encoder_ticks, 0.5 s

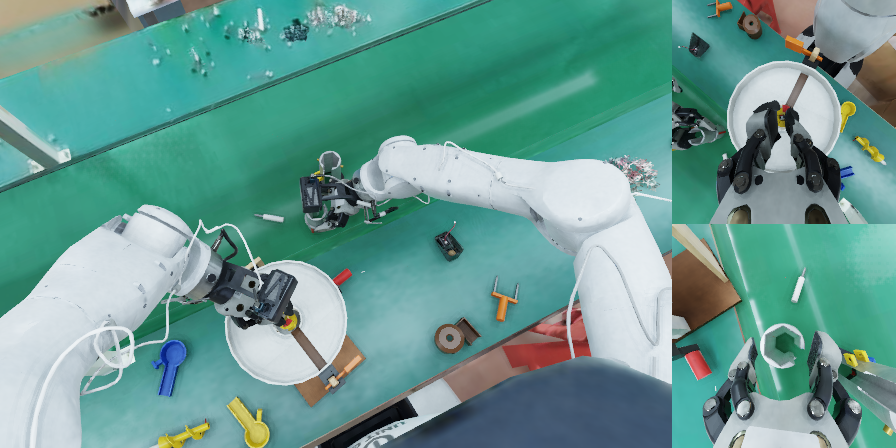R joints -4 -58 -29 -61 -18 -34 4, 522 -94 58, 20 68 -70, 95 -30 -2, 73. L joints -37 -86 72 -82 55 -35 64, 325 54 216, -54 -47 -70, -65 76 0, 6. Camera 216 4 910, 29 -14 -95, -44 -90 0
2008,1383,1722,1350,1838,1664,2095,73,1623,1065,2864,1113,2679,1651,2779,6

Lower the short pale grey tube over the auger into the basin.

2005,1380,1722,1353,1837,1665,2093,13,1624,1064,2865,1111,2678,1652,2775,0
